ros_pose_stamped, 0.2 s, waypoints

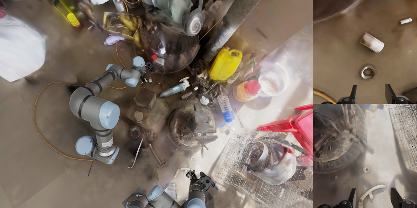R 441 -307 313, 38 7 -92, 15 -99 -1, 54. L 591 462 105, 0 0 -100, 0 -100 0, 44. Camera 366 -6 1352, 14 18 -97, 79 -62 0
right_pose: {position: {x: 0.4413, y: -0.3074, z: 0.3127}, orientation: {x: -0.977, y: -0.075, z: -0.196, w: 0.019}}
right_gripper: {position: 0.0544}
left_pose: {position: {x: 0.5909, y: 0.4623, z: 0.1046}, orientation: {x: 1.000, y: -0.001, z: 0.002, w: 0.000}}
left_gripper: {position: 0.0441}

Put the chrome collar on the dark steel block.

right_pose: {position: {x: 0.4412, y: -0.3074, z: 0.3125}, orientation: {x: -0.978, y: -0.076, z: -0.196, w: 0.019}}
right_gripper: {position: 0.0542}
left_pose: {position: {x: 0.5902, y: 0.4644, z: 0.0849}, orientation: {x: 1.000, y: -0.001, z: 0.002, w: 0.000}}
left_gripper: {position: 0.0536}
